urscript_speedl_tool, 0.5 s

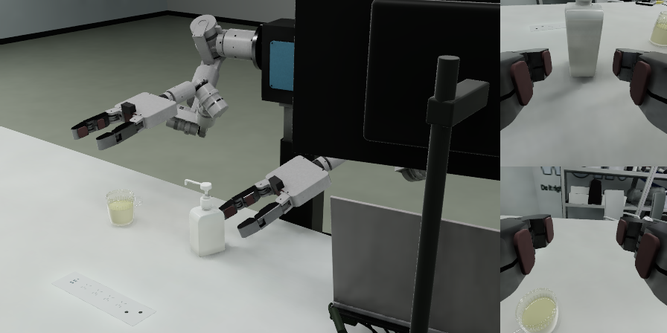R -458 620 1789, -66 16 -73, -74 0 67, 101. L -46 800 1621, -82 37 -44, -47 1 88, 102. Base. Camera 867, 0 37 93, 100 0 0

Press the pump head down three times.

halt
